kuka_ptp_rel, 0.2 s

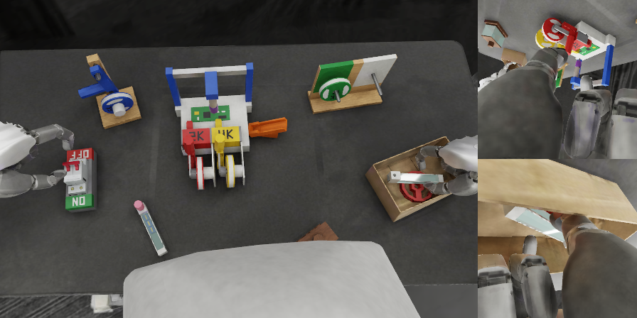R joints 112 -52 -85 78 -66 -25 22, 434 -375 40, -2 26 -97, -100 -8 0, 30, tips -41 -74 199, -37 -110 196, -16 -72 106, 1 -77 95, 21 -84 84. L joints 84 -93 -15 107 -94 -3 19, 403 314 229, 18 -38 -91, 95 -16 26, 33, tips -45 74 198, -44 116 198, -17 71 106, 1 78 96, 18 81 87. Camera 158 26 840, 37 0 -93, -1 -100 0

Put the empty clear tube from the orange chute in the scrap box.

R: PTP_REL {A1 2.41, A2 -0.25, A3 -1.09, A4 1.27, A5 -0.42, A6 0.99, A7 -0.07}
R: GRIP(31.8)
L: PTP_REL {A1 -0.27, A2 0.17, A3 -0.39, A4 0.64, A5 -1.36, A6 -0.70, A7 -0.80}
L: GRIP(34.9)
